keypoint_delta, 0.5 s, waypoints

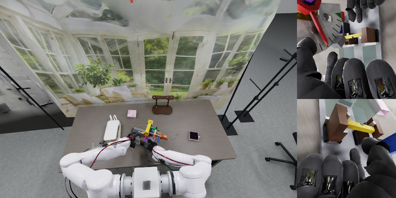R -12 1204 510, -52 3 85, -4 -100 1, 17, tips -13 -138 204, -3 -154 195, -10 -118 108, 4 -116 106, 15 -113 97. L -97 1075 507, 86 15 49, -37 84 39, 31, tips -18 137 199, -6 165 187, -8 128 111, 4 125 96, 20 119 86. Camera 1268, -1 76 65, 100 1 0

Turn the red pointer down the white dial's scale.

R500500501499504499499495500t501500500i500501500m500500500r500500500l500500500 L504513498501496497498504501t499500500i500501500m500500500
